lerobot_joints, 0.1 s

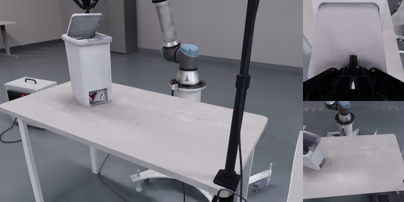R joints 102 -108 -53 -109 90 96, 614 -10 437, 0 0 -100, -100 -8 0, 0. Camera 993 1314 536, -45 -81 -38, -87 48 0
{"j1.pos": 101.6, "j2.pos": -108.1, "j3.pos": -52.5, "j4.pos": -109.4, "j5.pos": 89.7, "j6.pos": 96.4, "grip.pos": 0}

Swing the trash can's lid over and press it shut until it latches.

{"j1.pos": 102.7, "j2.pos": -107.5, "j3.pos": -54.6, "j4.pos": -107.8, "j5.pos": 89.7, "j6.pos": 97.4, "grip.pos": 0}
